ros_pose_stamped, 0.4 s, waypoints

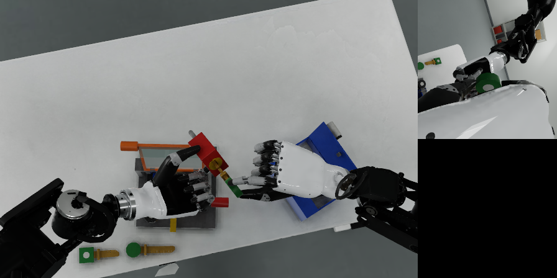R 295 -61 417, -2 95 -30, 32 29 90, 34, tips -19 114 202, -19 172 220, -32 110 174, -53 115 167, -72 125 156. L 374 -26 365, 59 -77 24, -23 -44 -87, 60, tips 29 102 189, 31 195 198, 39 126 148, 60 131 142, 81 134 135. Camera 170 16 1276, 25 -6 -97, -24 -97 0
right_pose: {position: {x: 0.2950, y: -0.0607, z: 0.4169}, orientation: {x: -0.126, y: -0.796, z: -0.583, w: 0.102}}
right_gripper: {position: 0.0338}
right_thumb: {thumb_x: -0.0185, thumb_y: 0.1138, thumb_z: 0.2018}
right_index: {index_x: -0.0190, index_y: 0.1724, index_z: 0.2198}
right_middle: {middle_x: -0.0316, middle_y: 0.1096, middle_z: 0.1740}
right_ring: {ring_x: -0.0528, ring_y: 0.1150, ring_z: 0.1668}
right_little: {little_x: -0.0720, little_y: 0.1249, little_z: 0.1564}
left_pose: {position: {x: 0.3737, y: -0.0258, z: 0.3646}, orientation: {x: -0.329, y: 0.522, z: -0.783, w: 0.075}}
left_gripper: {position: 0.0599}
left_thumb: {thumb_x: 0.0289, thumb_y: 0.1015, thumb_z: 0.1894}
left_index: {index_x: 0.0308, index_y: 0.1947, index_z: 0.1981}
left_middle: {middle_x: 0.0386, middle_y: 0.1259, middle_z: 0.1482}
left_ring: {ring_x: 0.0603, ring_y: 0.1307, ring_z: 0.1419}
left_little: {little_x: 0.0815, little_y: 0.1344, little_z: 0.1352}

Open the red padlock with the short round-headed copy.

right_pose: {position: {x: 0.3047, y: -0.0575, z: 0.4079}, orientation: {x: -0.126, y: -0.796, z: -0.583, w: 0.104}}
right_gripper: {position: 0.0001}
right_index: {index_x: -0.0190, index_y: 0.1722, index_z: 0.2198}
left_pose: {position: {x: 0.3735, y: -0.0260, z: 0.3646}, orientation: {x: -0.329, y: 0.522, z: -0.783, w: 0.075}}
left_gripper: {position: 0.0142}
left_thumb: {thumb_x: 0.0288, thumb_y: 0.1012, thumb_z: 0.1893}
left_index: {index_x: 0.0308, index_y: 0.1950, index_z: 0.1980}
